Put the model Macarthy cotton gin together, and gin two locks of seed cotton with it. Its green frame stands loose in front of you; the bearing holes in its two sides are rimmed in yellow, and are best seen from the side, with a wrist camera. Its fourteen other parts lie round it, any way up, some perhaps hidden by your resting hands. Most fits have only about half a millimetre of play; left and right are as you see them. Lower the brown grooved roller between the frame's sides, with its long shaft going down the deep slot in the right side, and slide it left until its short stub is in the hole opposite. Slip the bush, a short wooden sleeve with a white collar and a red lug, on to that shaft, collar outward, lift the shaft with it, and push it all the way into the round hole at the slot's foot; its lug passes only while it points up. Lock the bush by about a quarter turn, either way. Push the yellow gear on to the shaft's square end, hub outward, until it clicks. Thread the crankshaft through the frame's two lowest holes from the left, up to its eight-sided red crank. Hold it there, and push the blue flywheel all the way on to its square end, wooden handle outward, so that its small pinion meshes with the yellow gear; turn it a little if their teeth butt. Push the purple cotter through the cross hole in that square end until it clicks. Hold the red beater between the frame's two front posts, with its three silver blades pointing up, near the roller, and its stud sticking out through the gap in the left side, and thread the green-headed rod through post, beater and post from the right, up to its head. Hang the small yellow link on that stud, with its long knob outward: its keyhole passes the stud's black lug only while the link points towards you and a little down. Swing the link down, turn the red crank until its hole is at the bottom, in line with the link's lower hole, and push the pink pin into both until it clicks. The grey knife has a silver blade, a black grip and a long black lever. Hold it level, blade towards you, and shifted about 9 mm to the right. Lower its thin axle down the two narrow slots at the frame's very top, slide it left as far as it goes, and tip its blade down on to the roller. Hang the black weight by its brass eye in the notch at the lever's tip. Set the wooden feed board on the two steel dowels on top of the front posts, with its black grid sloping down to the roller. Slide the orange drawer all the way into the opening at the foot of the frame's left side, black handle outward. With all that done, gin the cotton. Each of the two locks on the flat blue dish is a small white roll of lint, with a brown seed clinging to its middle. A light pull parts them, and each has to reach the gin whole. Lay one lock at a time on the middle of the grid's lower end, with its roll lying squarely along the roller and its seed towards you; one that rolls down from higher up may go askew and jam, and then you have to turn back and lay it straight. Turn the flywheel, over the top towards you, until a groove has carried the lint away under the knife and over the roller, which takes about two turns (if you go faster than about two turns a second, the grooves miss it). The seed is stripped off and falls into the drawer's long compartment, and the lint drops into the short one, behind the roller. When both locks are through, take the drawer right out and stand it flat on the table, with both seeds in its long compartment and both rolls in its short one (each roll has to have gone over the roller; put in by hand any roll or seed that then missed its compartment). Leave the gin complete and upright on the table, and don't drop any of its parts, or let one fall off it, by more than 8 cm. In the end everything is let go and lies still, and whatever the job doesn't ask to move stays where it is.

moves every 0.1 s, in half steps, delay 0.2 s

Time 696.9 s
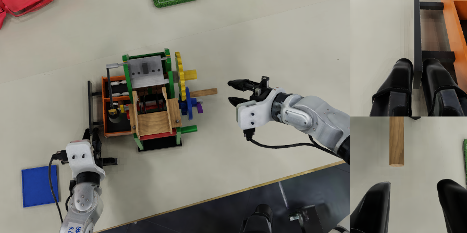C576 R525689316429556543488430570033e582644262 L449706297491535593599497511005e444673212

L498498499500500500495
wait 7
L504498499499496502495
L507498496499494504495
L510498493498492506495
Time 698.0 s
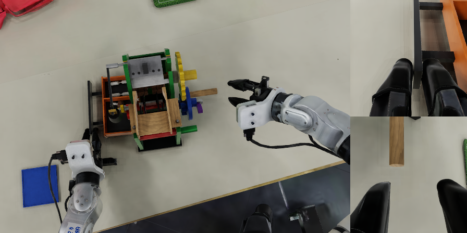C576 R525689316429556543488430570033e582644262 L449706297491535593599497511005e444673212

L512498493496492505495
L518500497496494505495
L519502499
L520502502
